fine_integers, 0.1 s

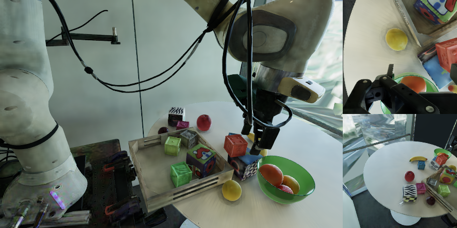R 534 -185 187, -5 7 -100, 45 89 4, 81. Camera 188 -454 480, 33 82 -48, 93 -36 2
53353,-18497,18667,-7016,-29928,-889,8075

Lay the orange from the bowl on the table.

62099,-22721,15198,-9707,-28190,-730,8099
